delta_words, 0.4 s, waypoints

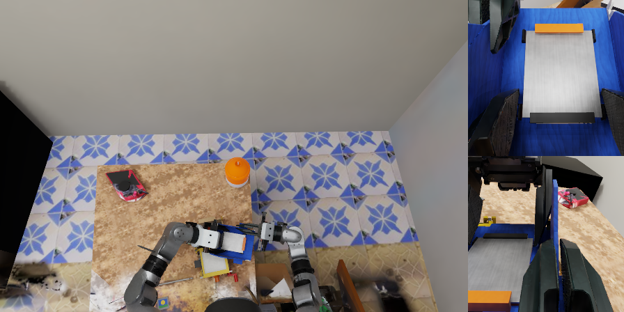R 33 1011 245, -98 9 19, 16 -23 96, 3. L -11 1033 208, 81 59 -1, -18 22 -96, 57. Camera 1146, 1 90 44, 100 -2 0

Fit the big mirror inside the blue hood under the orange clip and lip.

R right 5 down 5 away 1 tipnear 1 cw 1 tipright 1 close 3 L right 1 tipaway 0 close 3
